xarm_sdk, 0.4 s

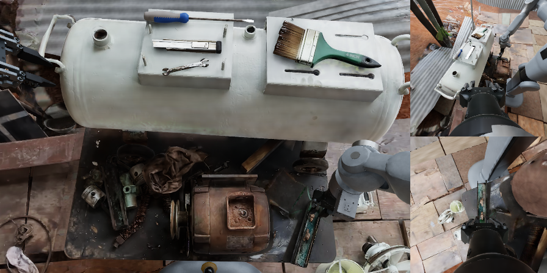R 260 -302 39, -16 7 -98, 41 91 0, 19. L 439 292 501, 15 -56 -81, -96 -26 0, 42. Camera 102 17 1013, 38 0 -92, -1 -100 0
right.set_servo_cartesian([259.6, -302.4, 39.3, 179.9, -10.0, 156.1])
right.set_gripper_position(157)
left.set_servo_cartesian([439.2, 292.1, 501.1, -179.9, -35.7, -74.8])
left.set_gripper_position(353)

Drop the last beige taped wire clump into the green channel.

right.set_servo_cartesian([262.0, -305.4, 75.6, 179.9, -10.0, 156.1])
right.set_gripper_position(153)
left.set_servo_cartesian([439.3, 292.4, 501.1, -179.8, -35.8, -74.9])
left.set_gripper_position(358)
